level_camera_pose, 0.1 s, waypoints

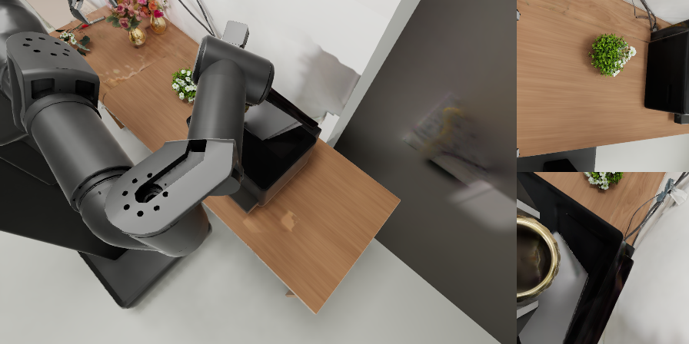R -35 566 490, 15 87 48, 96 0 -29, 76. L -490 605 844, 46 81 -37, -62 0 -78, 107. Camera 863, 4 90 43, 100 -4 0
R491642373515587548596500471076 L377651461546581463438500422107

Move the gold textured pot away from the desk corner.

R484642379512586549597500476066
